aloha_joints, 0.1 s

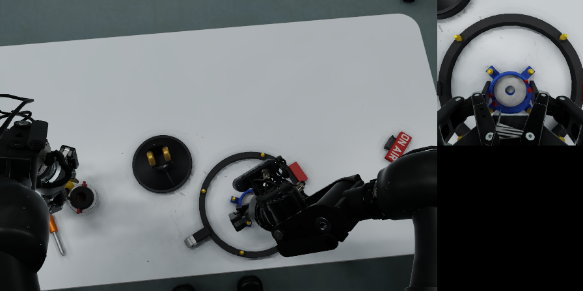R joints 83 -7 -34 94 -39 -1 -35, 327 -80 22, 29 15 -94, 41 -91 -2, 61. L joints -95 6 84 -58 -73 -25 36, 397 295 57, -3 -1 -100, 92 -40 -2, 37. Camera 159 14 1044, 28 -4 -96, -13 -99 0
[-1.656, 0.113, 1.461, -1.014, -1.271, -0.443, 0.636, 0.42, 1.457, -0.117, -0.596, 1.646, -0.673, -0.018, -0.619, 0.70]

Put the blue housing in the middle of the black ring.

[-1.656, 0.105, 1.464, -1.017, -1.269, -0.430, 0.636, 0.41, 1.473, -0.107, -0.607, 1.644, -0.669, -0.022, -0.614, 0.24]
